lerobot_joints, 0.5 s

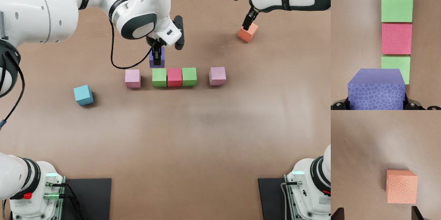R joints -5 28 25 -101 -17 127 -28, 627 -336 145, 2 -4 -100, 83 -56 4, 89. L joints -23 28 -27 -101 17 124 31, 455 62 155, 0 3 -100, -100 -2 0, 59. Camera -98 24 1029, 35 1 -94, -1 -100 -1
{"right_j1.pos": -5.1, "right_j2.pos": 28.0, "right_j3.pos": 25.0, "right_j4.pos": -101.5, "right_j5.pos": -16.8, "right_j6.pos": 127.2, "right_j7.pos": -27.8, "right_grip.pos": 100, "left_j1.pos": -22.7, "left_j2.pos": 27.8, "left_j3.pos": -27.1, "left_j4.pos": -101.2, "left_j5.pos": 17.2, "left_j6.pos": 124.5, "left_j7.pos": 30.8, "left_grip.pos": 66}

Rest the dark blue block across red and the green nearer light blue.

{"right_j1.pos": -5.6, "right_j2.pos": 33.7, "right_j3.pos": 23.9, "right_j4.pos": -93.6, "right_j5.pos": -15.5, "right_j6.pos": 124.1, "right_j7.pos": -29.3, "right_grip.pos": 100, "left_j1.pos": -25.2, "left_j2.pos": 29.2, "left_j3.pos": -27.6, "left_j4.pos": -99.8, "left_j5.pos": 17.2, "left_j6.pos": 124.9, "left_j7.pos": 28.6, "left_grip.pos": 21}
